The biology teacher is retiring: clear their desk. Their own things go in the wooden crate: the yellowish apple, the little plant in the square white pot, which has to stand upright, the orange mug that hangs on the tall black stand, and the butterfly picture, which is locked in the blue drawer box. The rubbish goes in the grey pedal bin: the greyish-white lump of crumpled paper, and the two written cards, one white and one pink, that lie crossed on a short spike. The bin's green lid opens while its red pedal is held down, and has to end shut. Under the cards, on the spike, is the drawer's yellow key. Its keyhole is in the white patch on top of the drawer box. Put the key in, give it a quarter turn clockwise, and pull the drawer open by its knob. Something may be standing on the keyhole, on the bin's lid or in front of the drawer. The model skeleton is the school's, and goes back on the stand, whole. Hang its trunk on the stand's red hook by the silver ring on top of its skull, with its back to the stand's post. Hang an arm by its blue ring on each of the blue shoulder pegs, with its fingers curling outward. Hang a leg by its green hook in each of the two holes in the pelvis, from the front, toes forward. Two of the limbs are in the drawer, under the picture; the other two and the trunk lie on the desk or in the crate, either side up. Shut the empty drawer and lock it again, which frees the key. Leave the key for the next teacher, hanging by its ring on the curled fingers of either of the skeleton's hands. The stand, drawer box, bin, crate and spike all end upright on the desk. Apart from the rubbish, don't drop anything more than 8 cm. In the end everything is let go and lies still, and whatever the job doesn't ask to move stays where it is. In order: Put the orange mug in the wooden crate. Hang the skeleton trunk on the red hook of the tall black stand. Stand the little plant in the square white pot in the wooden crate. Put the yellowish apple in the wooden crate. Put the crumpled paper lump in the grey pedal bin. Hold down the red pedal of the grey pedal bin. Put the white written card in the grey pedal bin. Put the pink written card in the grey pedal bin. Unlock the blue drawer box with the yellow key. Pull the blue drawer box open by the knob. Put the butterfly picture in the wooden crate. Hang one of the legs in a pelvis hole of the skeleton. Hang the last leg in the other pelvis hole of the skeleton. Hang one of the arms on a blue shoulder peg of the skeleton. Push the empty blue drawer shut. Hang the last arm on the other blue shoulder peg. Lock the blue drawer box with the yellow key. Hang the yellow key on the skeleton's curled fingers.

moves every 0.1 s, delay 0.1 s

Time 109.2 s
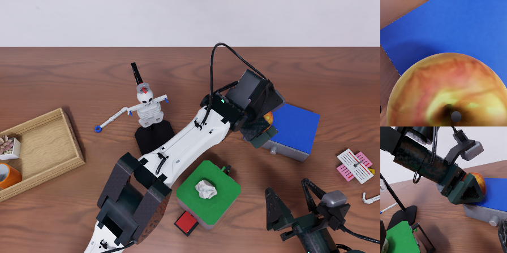C564 R548656294469508595590536526096 L544684345551580531551500414092

hold
hold
hold
hold
L499500500500500500460
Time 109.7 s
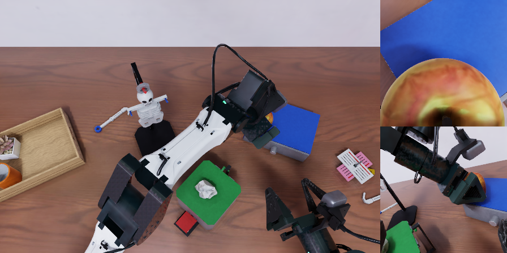C564 R548656294469508595590536526096 L545684345551580531552500415082

L499500500500500500460
L499501500500500500473
L499501500500500500479
L499501499500500500480
L499501499500500501480
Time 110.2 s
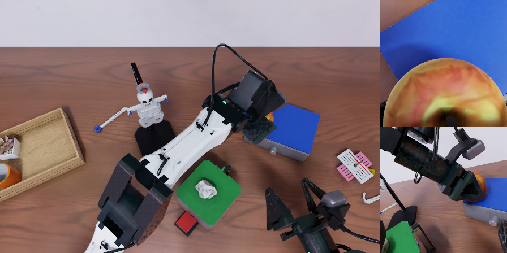C564 R548656294469508595590536526096 L545684345551580532552500415066

L499492499
L500483500500500500490
L501474501
L503467503
L501468503
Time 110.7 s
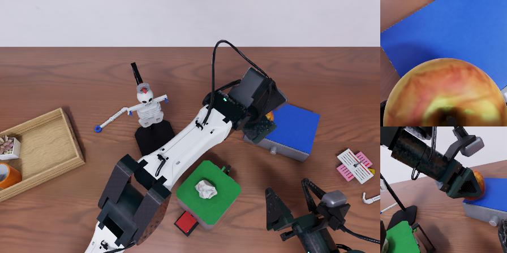C564 R548656294469508595590536526096 L544680345550581530552500415066

L501472503501500499490
L500481502
L501487503
L500496502
L499499501
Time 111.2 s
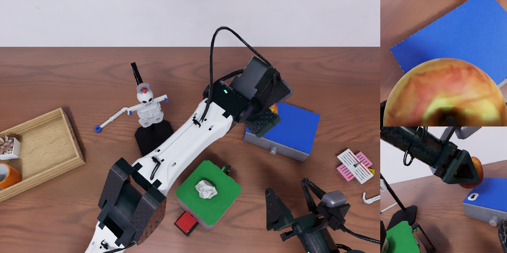C564 R548656294469508595590536526096 L545673345551580531552500415066

L499499502
L499499502
L500498501
hold
hold
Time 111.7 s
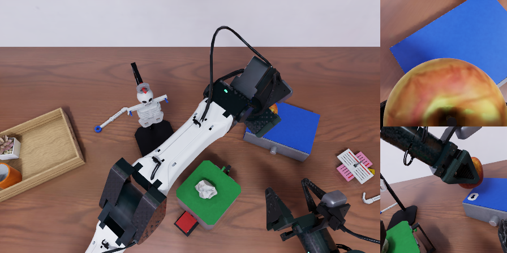C564 R548656294469508595590536526096 L545673345551580531552500415066

hold
hold
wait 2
L491494487500494500490
L482488474500487500490
L463479460499476500490
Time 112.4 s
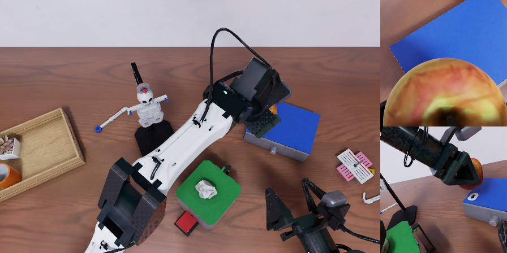C564 R548656294469508595590536526096 L540678340545583532558500418066

L455458454503469497490
L445448453505461495490
L436452455504455495490
L428464460503451496490
L423473463503449497490
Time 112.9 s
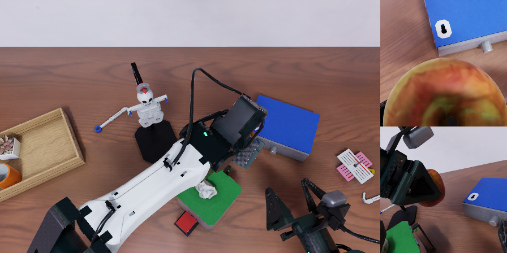C564 R548656294469508595590536526096 L519664319526583549588501452066

L416481468503448498490
L413484473505448497490
L410487478506448497490
L409490481507448497490
L408492482508449497490
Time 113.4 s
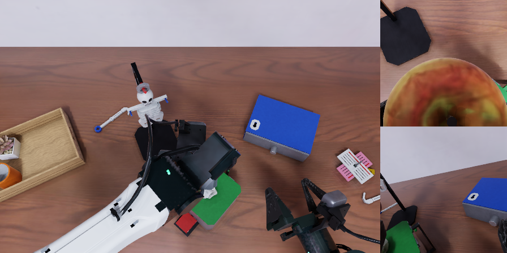C564 R548656294469508595590536526096 L490661307494584554600505505066

L406494482508448497490
L408496480508449498490
L412497478508451498490
L415501484507452499490
L417503490507453500490
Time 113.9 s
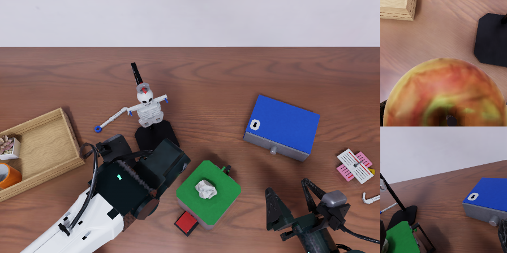C564 R548656294469508595590536526096 L456661299461583541577505563066

L419506503506454501490
L420507511506456501490
L420513521504457503490
L423514529503458503490
L425513534504459503490
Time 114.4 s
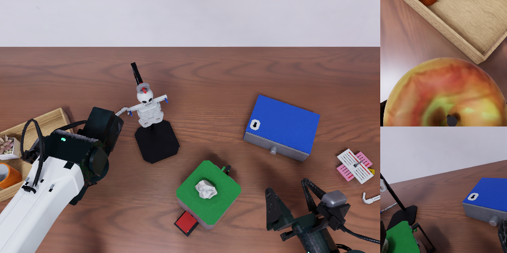C564 R548656294469508595590536526096 L421666307443582507519505598066

L425513534504459503490
L427514533504460503490
L430515531503460503490
L442518525503465503490
L453520522504470504490
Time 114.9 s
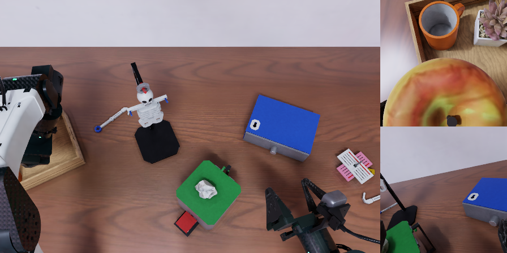C564 R548656294469508595590536526096 L393675323446581477468505595066

L471517513504479503490
L481514507504485503490
L491506500503491502490
L494502497502495502490
L496500496501497501490
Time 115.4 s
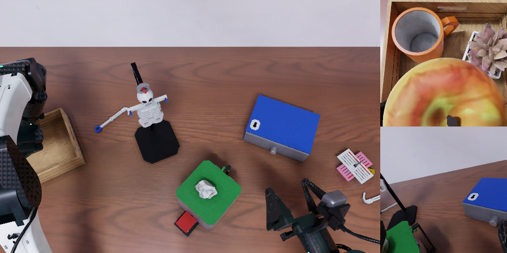C564 R548656294469508595590536526096 L388679326448581473455501589066

L496500496
L496500496
L496500496
L497500496
L498500497
L499500497
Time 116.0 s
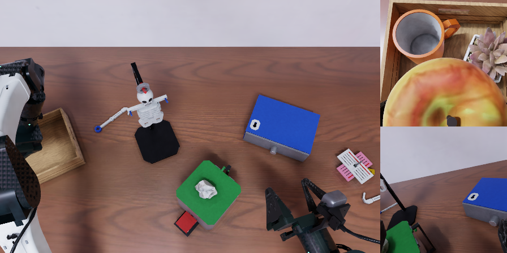C564 R548656294469508595590536526096 L387679326448581472453500588066

L500500497
L500500497
L500498499
L500497500
L499498500
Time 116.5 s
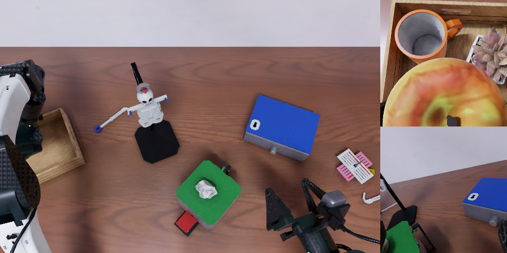C564 R548656294469508595590536526096 L387680325448581471453501588066

L499498501
L500497500
L500497500
L499497501
L500509498499500500490
L501522495497500500490
L501530496
L500534498498500501490
L500534500
L501535498497501500490
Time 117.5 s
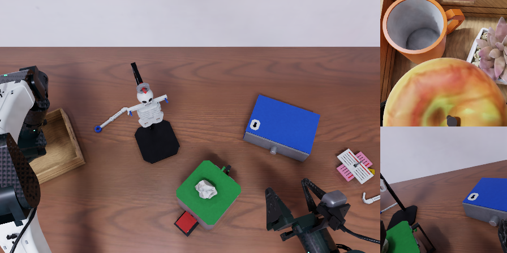C564 R548656294469508595590536526096 L386687325447581473452499588066

L501529499497501500490
L502524498496501500490
L502519498496501500490
L503516497495501500490
L503515497495501499490
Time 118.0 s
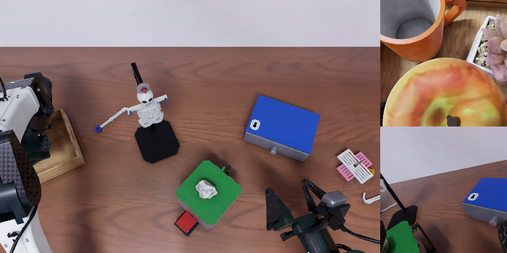C564 R548656294469508595590536526096 L386692326447581474453497588066

L503514497495501499490
L503514498496501499490
L503513498496501499490
L503511499497501500490
L502506499
L501502500
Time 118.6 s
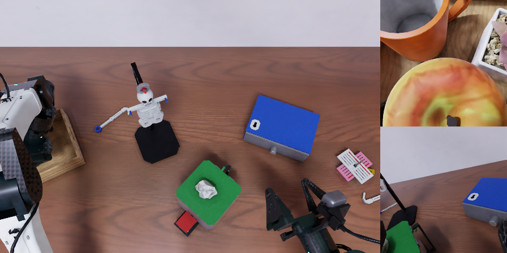C564 R548656294469508595590536526096 L386695325447580471453500588066

hold
hold
hold
L501501500500500500517
L501501500500500500517
L500501500500500500513
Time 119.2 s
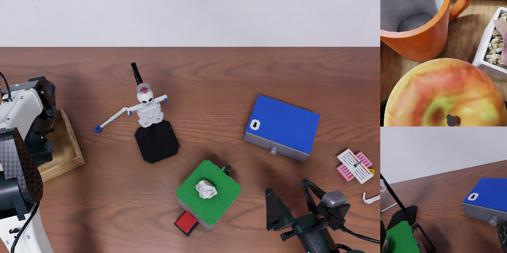C564 R548656294469508595590536526096 L386695325447580471453500588081

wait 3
L502484507503500500500
L504468514507501501500
R492499499496500499500 L511457513506502501500
R484498499493501498500 L517451508505503501500
R484492499492504498500 L527453502506510501500
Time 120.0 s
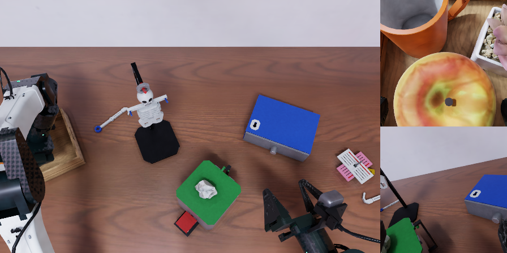C564 R543658294464513592588537529096 L390691325447579470455504589081

R494486502493510498500 L533455499508517502500
R497487504491516497495 L543465488507527503489
R494491505488518497495 L548477480505535504489
R493492505487520496495 L552486472502542505486
R496492507487523497500 L553490469501546506491
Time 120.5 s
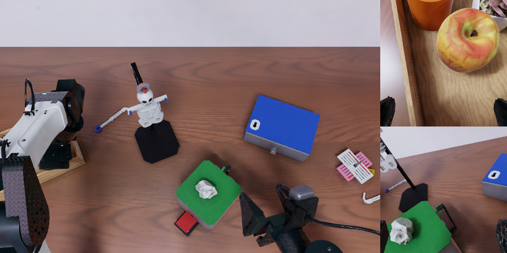C564 R532658292468533589592533521091 L409685320438579499488492599067

R495489507488524498500 L553491468500548507487
R492488507488524499500 L553493468500548508491
R489486506488524500494 L553493470501549508488
R485485506488523502494 L553494471502548508491
R481485506489522504494 L554494471502548509487
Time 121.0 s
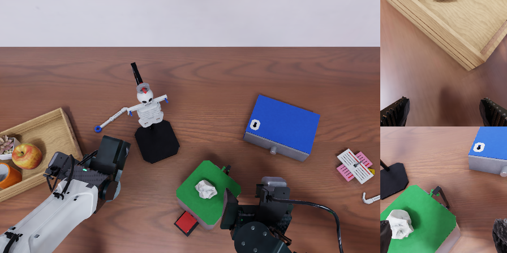C564 R526659292493559580598520493084 L433686306448573543551486585046

R477486505489521505500 L556495472503548509491
R474489503489519504500 L556495473504548509488
R471488503489518505500 L557496473505547509491
R465491502484520503493 L558497473505547509487
R458494501479522502493 L559498472505547509491
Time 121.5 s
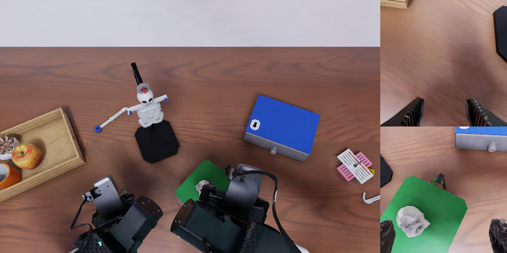C564 R515657292519578559594504465076 L460688292487566574596489527023

R462500499481520503494 L559498472505547509488
R471506497485517504500 L560498471505547509491
R485511498491512505500 L557498472505545509491
R490514502496507505500 L556498473505544509495
R494514505499504503500 L547498477504538507492
